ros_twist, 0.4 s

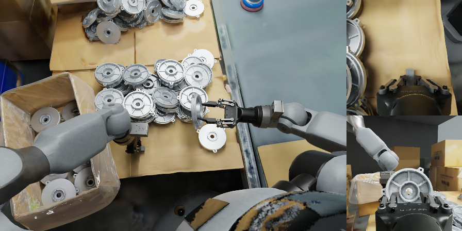R 327 -209 241, 66 75 -1, 75 -66 0, 49. L 403 13 26, -9 -12 -99, -79 62 -1, 19. Camera 116 54 983, 31 -22 -92, -58 -82 0

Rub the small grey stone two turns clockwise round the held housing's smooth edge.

right_twist: {linear: {x: 0.000, y: 0.000, z: 0.000}, angular: {x: 0.00, y: 0.00, z: 0.00}}
right_gripper: {position: 0.005}
left_twist: {linear: {x: -0.009, y: -0.084, z: 0.143}, angular: {x: -0.40, y: -0.19, z: -0.08}}
left_gripper: {position: 0.000}
